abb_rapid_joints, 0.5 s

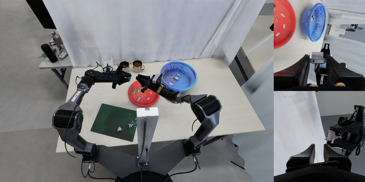R joints 25 98 -43 -33 -64 35, 362 -10 292, 58 81 12, -80 54 25, 18. L joints -10 94 -72 -71 59 -1, 362 55 296, 27 -86 -43, 25 -37 89, 33. Camera -161 35 972, 53 -3 -85, -6 -100 0
T_ROB_R: MoveAbsJ [24.6,98.4,-42.8,-32.7,-63.9,34.8], vmax, fine, tool0;
T_ROB_R: g_MoveTo 18.4;
T_ROB_L: MoveAbsJ [-10.3,94.2,-72.0,-70.5,58.6,-1.3], vmax, fine, tool0;
T_ROB_L: g_MoveTo 32.5;

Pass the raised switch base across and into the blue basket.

T_ROB_R: MoveAbsJ [25.4,97.7,-42.0,-32.6,-65.9,35.7], vmax, fine, tool0;
T_ROB_R: g_MoveTo 18.9;
T_ROB_L: MoveAbsJ [-9.7,99.0,-74.0,-80.8,62.6,10.1], vmax, fine, tool0;
T_ROB_L: g_MoveTo 0.0;
